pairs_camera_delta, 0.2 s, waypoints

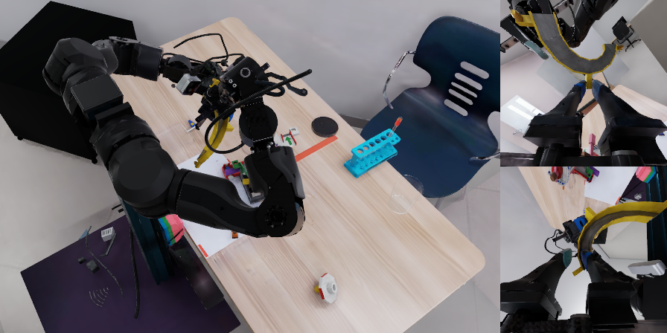R -47 -134 904, -20 -1 98, -76 63 -15, 15. L -55 -93 973, 23 64 -73, -60 69 42, 10. Camera 1094, 1 -57 -82

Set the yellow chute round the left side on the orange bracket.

R: position x=-2 y=+1 z=+2 rotation rx=-0.3 ry=-0.6 rz=+0.2 grip=-15 | L: position x=+0 y=+0 z=+0 rotation rx=-0.1 ry=-0.6 rz=-0.6 grip=-10
